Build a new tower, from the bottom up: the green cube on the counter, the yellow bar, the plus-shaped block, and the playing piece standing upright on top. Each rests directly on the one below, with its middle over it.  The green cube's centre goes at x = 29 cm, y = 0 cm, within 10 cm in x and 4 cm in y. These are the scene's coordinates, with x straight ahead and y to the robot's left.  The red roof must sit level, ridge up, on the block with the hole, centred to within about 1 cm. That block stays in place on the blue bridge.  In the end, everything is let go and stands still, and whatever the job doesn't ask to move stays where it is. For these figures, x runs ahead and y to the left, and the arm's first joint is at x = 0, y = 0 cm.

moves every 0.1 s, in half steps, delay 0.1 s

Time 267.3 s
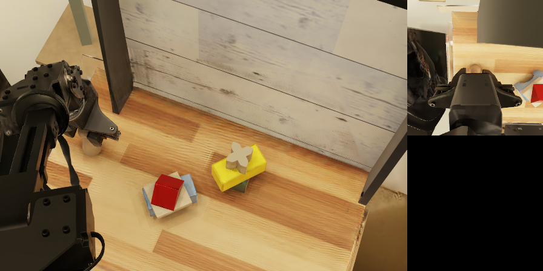C566 R466683332506599513406501534024

R500498500500500500492
R500500500500500500492
R499498502500500500492
R495464511506500502490
R491428520512500503490
R522422510510500503490
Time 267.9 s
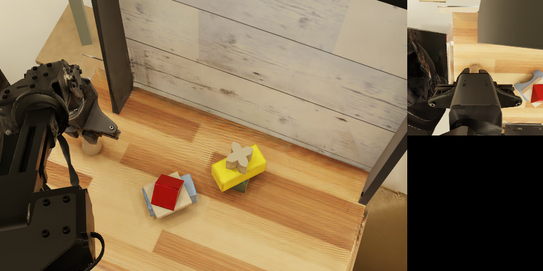C566 R466681333506599514406501534018

R555428494508502502490
R570454477498506501490
R578472469491508502490
R566480470491506502490
R564474475497504503490
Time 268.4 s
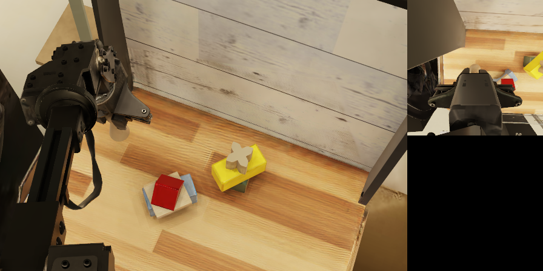C566 R478669330507599514405502532018

R567468480
R567466482501506504490
R567466482501508502490
R566464484503506503490
R566464484503506503490
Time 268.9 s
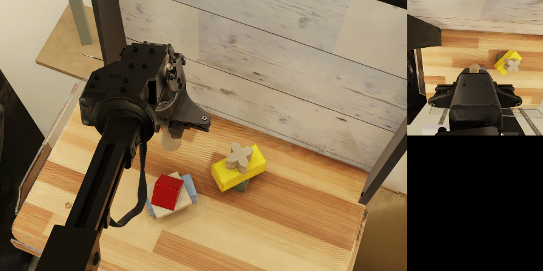C566 R494663325507599512405503532018

R563468487503506503490
R557472488
R542478490
R533488492
R531494493501502504490
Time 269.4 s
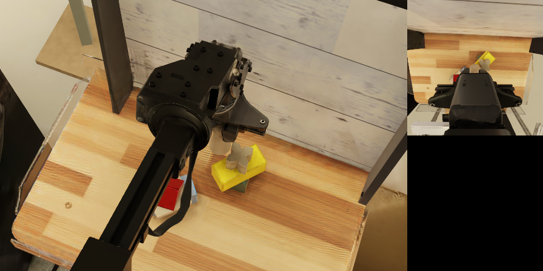C566 R506658322507599512406503533018

R524494494
R519500497
R516500500504502501490
R510504503
R504510499
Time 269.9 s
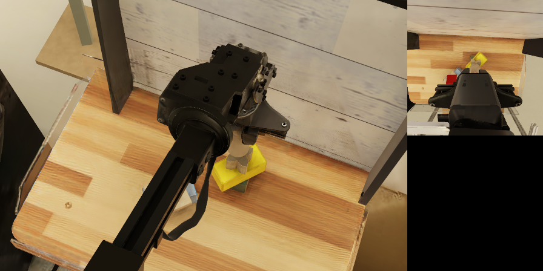C566 R511657321507599513406503533018

R502514499
R501516496
R501516496499502504490
R502510499
R502504499
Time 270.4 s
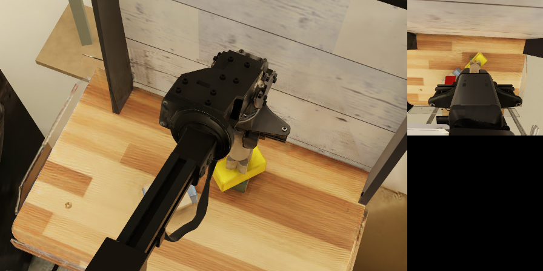C566 R511659321507599513406503533018

hold
hold
hold
hold
hold
hold
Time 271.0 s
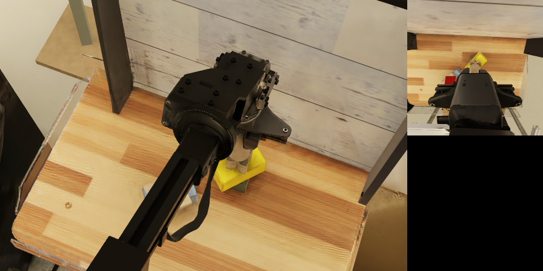C566 R511660321506599513406502534018

hold
hold
R501506498
R502514499498500499490
R502510499498502499523
R501506498498500499523
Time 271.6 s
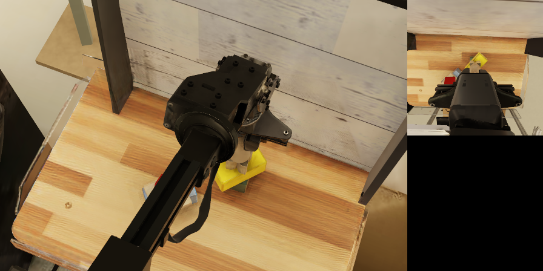C566 R512661321506599513406501534022

R502500501498500499515
hold
hold
hold
hold
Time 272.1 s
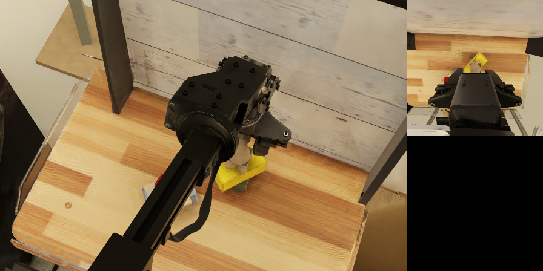C566 R512662321506599512406501534040

R499456502507500498500
R500412508513500497500
R497418495506500500500
R492444481498500501500
R490462477
R492458481
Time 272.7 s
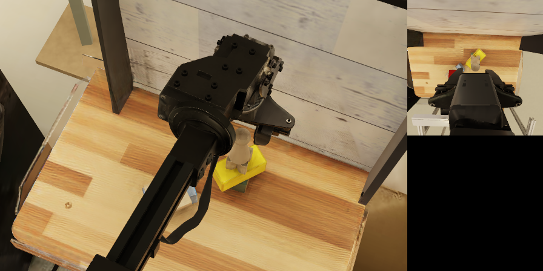C566 R511650319505599512406501534040

R496468491
R499482498
R501492498
R500492500
R501492498
R500492500
R500494500
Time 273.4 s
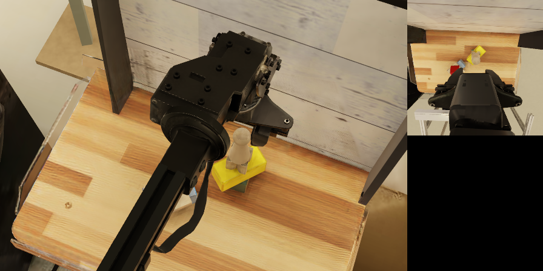C566 R510646317505599513406501534040

R500494500
hold
hold
hold
hold
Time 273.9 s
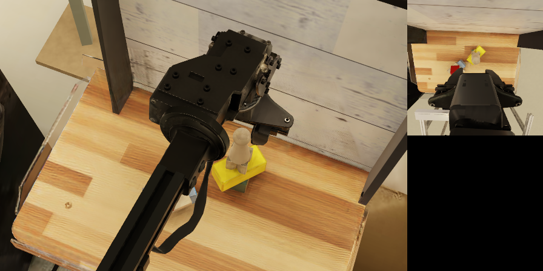C566 R510646317506599513406501534040

hold
hold
hold
hold
hold
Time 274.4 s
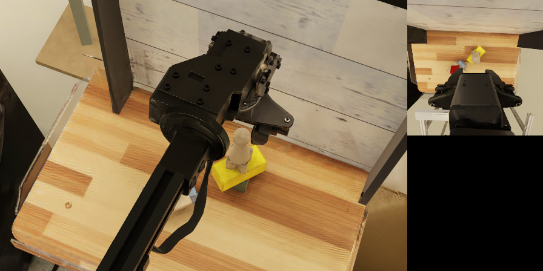C566 R510645317506599513406501534040

hold
hold
hold
hold
hold
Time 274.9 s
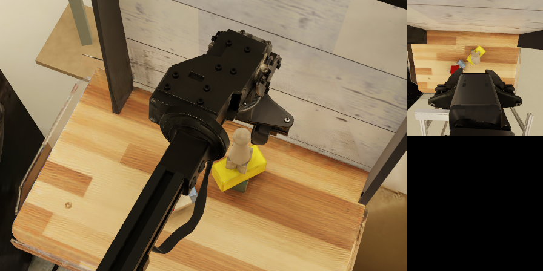C566 R510645317506599513406501534040

done
